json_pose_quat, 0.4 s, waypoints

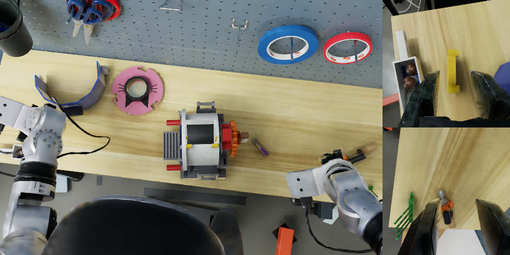R 228 -290 92, 29 -12 -95, 89 40 22, 34. L 239 363 77, 12 62 -77, 98 -18 1, 32. Camera 105 -19 811, 23 3 -97, 14 -99 0
{"right": {"position": [0.228, -0.290, 0.092], "rotation": [0.158, 0.545, 0.823, 0.030], "gripper": 0.034}, "left": {"position": [0.239, 0.363, 0.077], "rotation": [0.212, -0.723, -0.604, -0.260], "gripper": 0.032}}

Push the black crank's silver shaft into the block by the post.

{"right": {"position": [0.240, -0.354, 0.056], "rotation": [0.234, 0.456, 0.858, -0.033], "gripper": 0.036}, "left": {"position": [0.239, 0.363, 0.078]}}
